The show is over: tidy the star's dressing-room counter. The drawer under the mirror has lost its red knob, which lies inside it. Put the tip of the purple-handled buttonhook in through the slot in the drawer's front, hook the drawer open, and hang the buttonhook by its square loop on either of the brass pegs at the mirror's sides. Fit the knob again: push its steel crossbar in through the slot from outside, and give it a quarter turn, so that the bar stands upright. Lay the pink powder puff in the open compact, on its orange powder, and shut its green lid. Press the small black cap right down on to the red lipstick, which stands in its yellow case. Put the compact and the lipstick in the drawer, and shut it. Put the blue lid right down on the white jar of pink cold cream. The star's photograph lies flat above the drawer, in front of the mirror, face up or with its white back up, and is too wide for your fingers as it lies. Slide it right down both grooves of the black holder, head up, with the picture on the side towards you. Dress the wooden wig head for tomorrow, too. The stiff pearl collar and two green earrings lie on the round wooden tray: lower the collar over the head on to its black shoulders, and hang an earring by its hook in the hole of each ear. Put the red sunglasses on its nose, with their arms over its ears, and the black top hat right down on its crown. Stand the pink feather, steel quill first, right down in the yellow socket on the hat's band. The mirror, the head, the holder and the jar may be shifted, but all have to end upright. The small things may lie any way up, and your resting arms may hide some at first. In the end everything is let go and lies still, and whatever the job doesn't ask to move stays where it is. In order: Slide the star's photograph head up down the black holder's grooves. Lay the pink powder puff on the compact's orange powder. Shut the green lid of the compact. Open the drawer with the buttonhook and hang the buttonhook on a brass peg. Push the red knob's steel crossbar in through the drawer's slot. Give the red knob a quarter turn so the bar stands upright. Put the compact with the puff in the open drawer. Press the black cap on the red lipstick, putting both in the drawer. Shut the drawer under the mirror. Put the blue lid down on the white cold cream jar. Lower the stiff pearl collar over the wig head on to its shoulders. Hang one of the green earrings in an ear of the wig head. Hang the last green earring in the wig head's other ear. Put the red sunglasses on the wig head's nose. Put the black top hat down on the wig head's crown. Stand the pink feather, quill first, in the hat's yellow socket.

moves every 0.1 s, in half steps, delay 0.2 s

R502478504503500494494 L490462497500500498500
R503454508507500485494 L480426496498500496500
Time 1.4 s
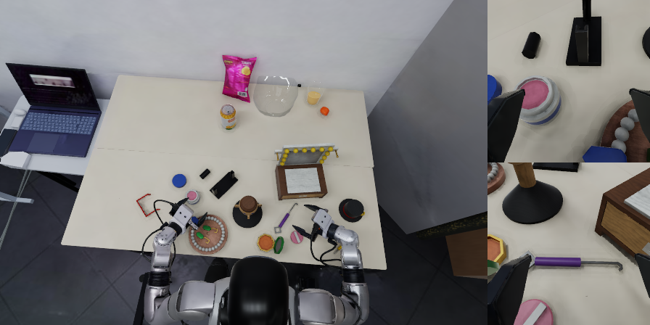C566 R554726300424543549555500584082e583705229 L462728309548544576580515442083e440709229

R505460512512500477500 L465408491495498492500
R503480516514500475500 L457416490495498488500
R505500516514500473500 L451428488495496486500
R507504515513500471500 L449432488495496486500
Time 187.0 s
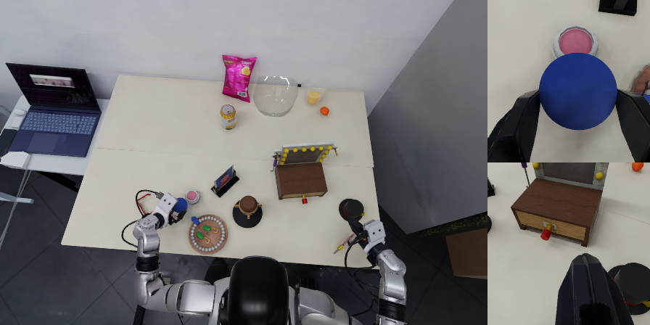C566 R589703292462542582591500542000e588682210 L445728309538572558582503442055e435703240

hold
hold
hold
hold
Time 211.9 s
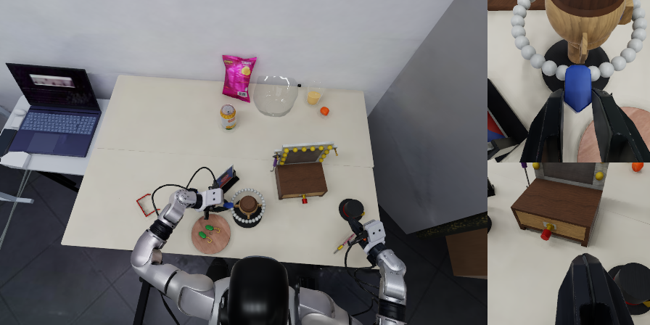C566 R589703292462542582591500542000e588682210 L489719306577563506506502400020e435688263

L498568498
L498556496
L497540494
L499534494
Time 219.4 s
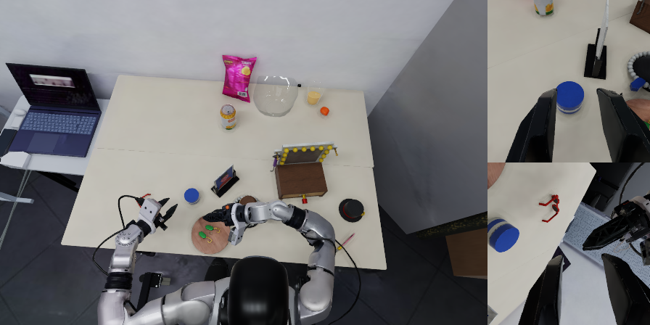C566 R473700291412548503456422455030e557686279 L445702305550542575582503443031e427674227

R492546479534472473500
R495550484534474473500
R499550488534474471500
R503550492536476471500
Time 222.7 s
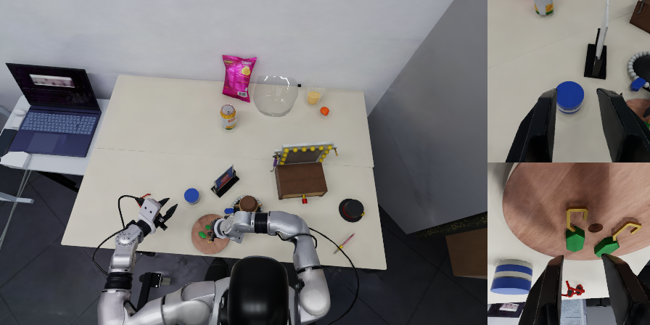C566 R473737288453587515470501404030e536681280 L445702305550542575582503443031e427674227

R495518507
R500510502
R502504500
R502504498
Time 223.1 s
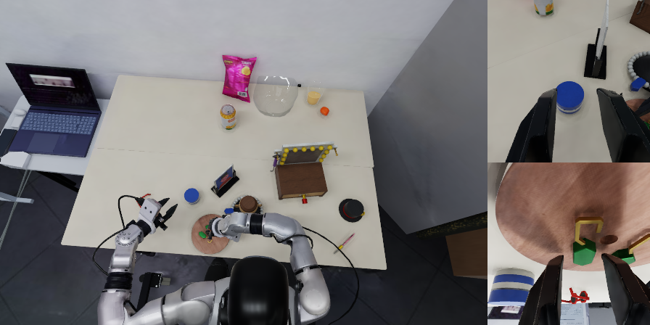C566 R471741290453587517469502405030e533683279 L445702305550542575582503443031e427674227

R502504498498500500469
R502504498498500500469
R500502498498500500482
R502502500500500500486
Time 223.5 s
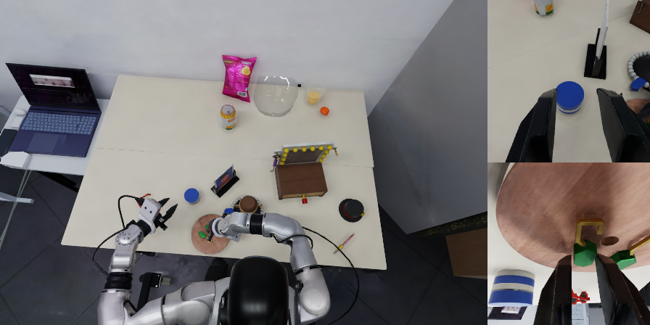C566 R471741290453587516469501405016e533683279 L445702305550542575582503443031e427674227

R502502498500500500486
R502502498500500500486
R502488498
R502472498
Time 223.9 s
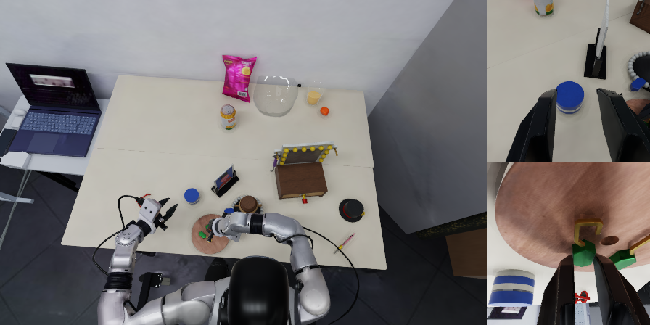C566 R471741290452586516469501405015e533683279 L445702305550542575582503443031e427674227

R500448498
R492428497
R493448495
R493472493
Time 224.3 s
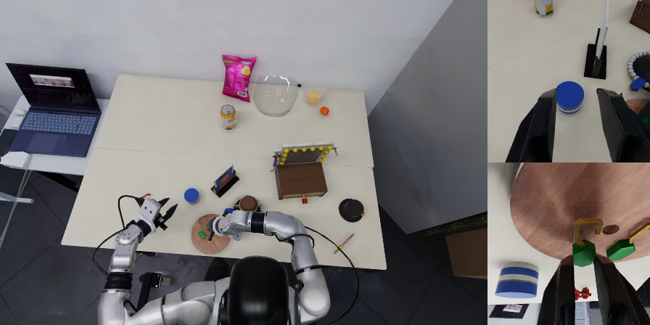C566 R472737291454587517469502405015e534680280 L445702305550542575582503443031e427674227

R495490494
R496490498
R494492499
R494492499
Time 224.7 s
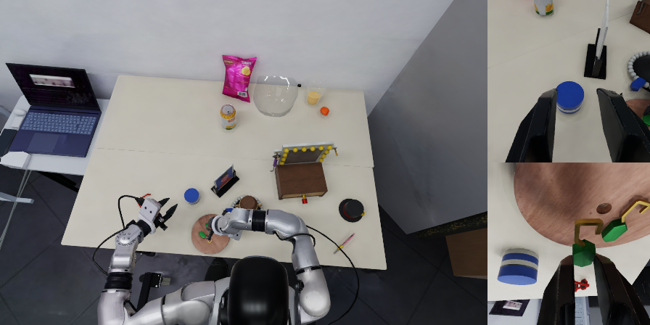C566 R472733290454587516469502405015e534677281 L445702305550542575582503443031e427674227

R496492498
R496494498
hold
hold
hold
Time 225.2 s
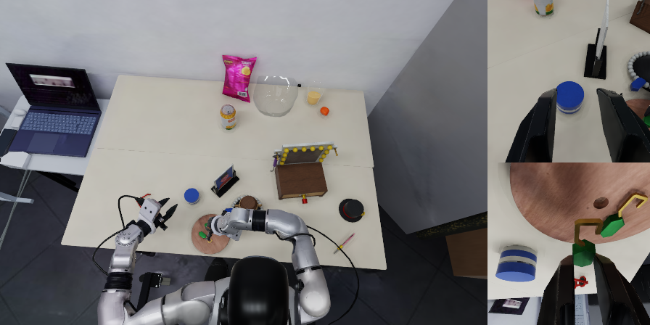C566 R471732290453587516469501405015e535677281 L445702305550542575582503443031e427674227

hold
R527490492492508505490
R552480479483516510490
R562476470479518514490
R557474461475518516490
R559474467472522519490
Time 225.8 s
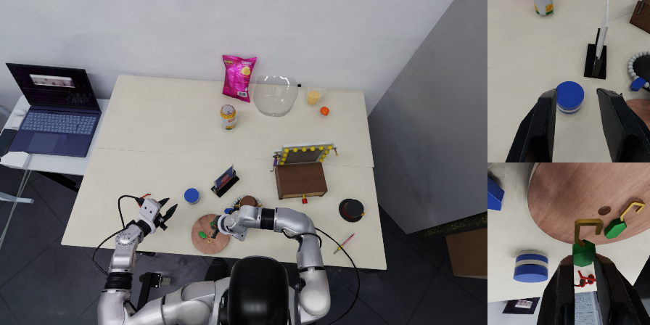C566 R477730290451586516462495408015e542678281 L445702305550542575582503443031e427674227

R562474470470526521490
R560476473470526523490
R554476475470526523490
R555480481470526523490
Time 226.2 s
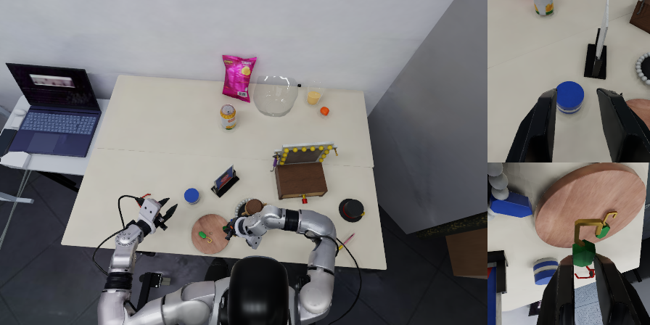C566 R489726286444583510450476417015e558681279 L445702305550542575582503443031e427674227

R547480484468526523490
R543478484468526525490
R539480489468526525490
R539482492468528525490
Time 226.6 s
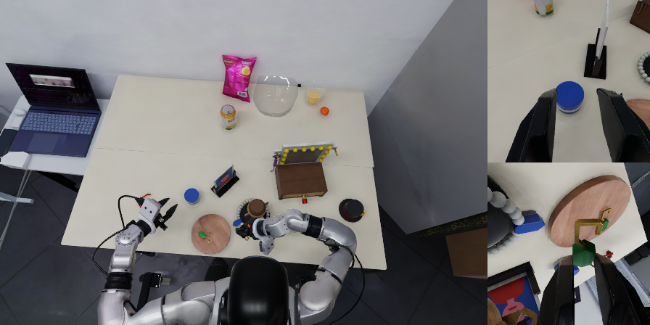C566 R500723284436577507440456433015e572683272 L445702305550542575582503443031e427674227

R536484495468526525490
R534486497468528523490
R530488499468528523490
R531490505468530523490
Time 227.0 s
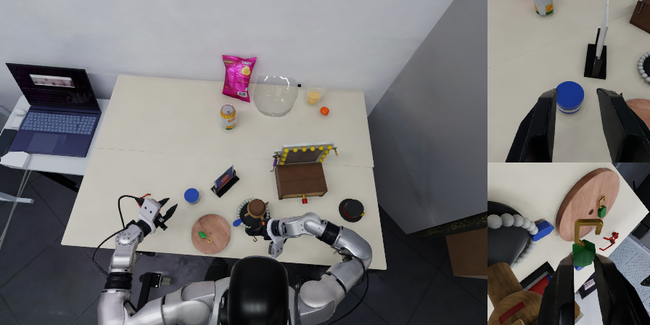C566 R507720284428569505437438454015e581683264 L445702305550542575582503443031e427674227

R531492509468530525490
R529494511468530525490
R525496514468530523490
R524498516466530523490
